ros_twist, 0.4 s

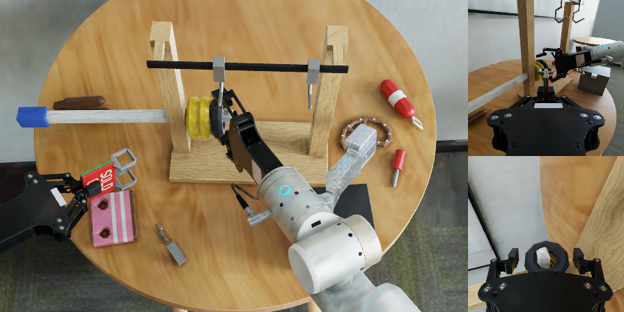R 597 41 95, 82 48 -30, -31 -5 -95, 69. L 479 200 140, 57 -80 -17, -81 -58 4, 6. Camera 150 3 877, 45 3 -89, 2 -100 -2

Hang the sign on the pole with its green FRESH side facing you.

right_twist: {linear: {x: -0.026, y: -0.023, z: 0.011}, angular: {x: 0.00, y: 0.00, z: 0.00}}
right_gripper: {position: 0.070}
left_twist: {linear: {x: -0.001, y: -0.016, z: 0.017}, angular: {x: 0.15, y: -0.38, z: 0.00}}
left_gripper: {position: 0.000}
